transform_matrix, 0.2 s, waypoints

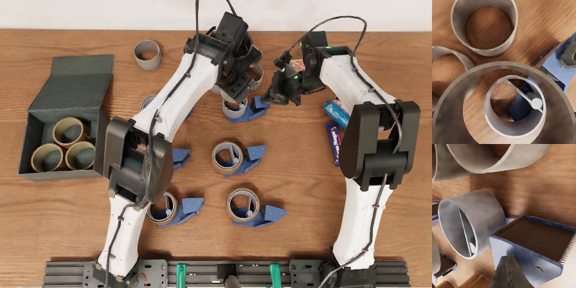R 466 -111 65, 5 63 -77, -8 -77 -64, 0. L 481 -23 123, 30 -31 -90, -71 -70 1, 80. Camera 77 38 777, 33 -1 -94, -1 -100 1
right matrix: 0.996 -0.076 0.051 0.466 -0.091 -0.768 0.634 -0.111 -0.010 -0.636 -0.772 0.065; gripper: 0.000
left matrix: 0.639 -0.710 0.296 0.481 -0.638 -0.704 -0.312 -0.023 0.430 0.010 -0.903 0.123; gripper: 0.080

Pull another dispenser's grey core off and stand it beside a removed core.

right matrix: 0.995 -0.093 0.027 0.460 -0.090 -0.780 0.619 -0.112 -0.036 -0.619 -0.785 0.051
left matrix: 0.639 -0.706 0.306 0.520 -0.629 -0.708 -0.321 0.047 0.444 0.013 -0.896 0.125; gripper: 0.063
